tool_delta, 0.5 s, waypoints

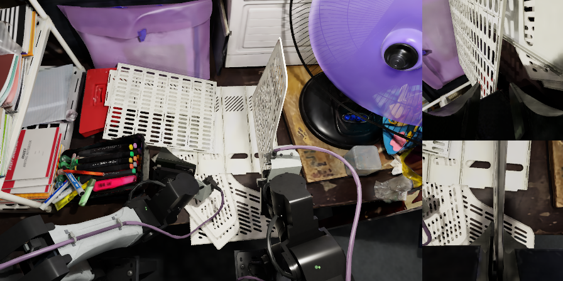R 133 665 151, -8 66 75, 99 0 11, 3. L -125 741 252, 6 51 86, -19 85 -49, 36. Camera 821, 0 93 37, 100 0 0

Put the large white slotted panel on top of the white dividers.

R500500500500500500497 L519498565500500500499
